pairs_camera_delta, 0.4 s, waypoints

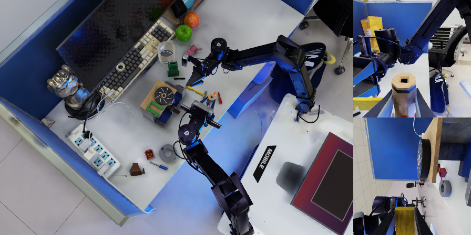R 48 -128 1237, -69 70 -18, -1 23 97, 23. L 128 -66 1187, 50 -83 23, 86 48 -15, 26. Camera 1332, 0 -27 -96

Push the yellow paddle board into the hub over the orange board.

R: position x=+3 y=+7 z=-10 rotation rx=-2.5 ry=+0.5 rz=-0.8 grip=-13 | L: position x=+0 y=+0 z=+0 rotation rx=-0.1 ry=+0.1 rz=+0.0 grip=-14
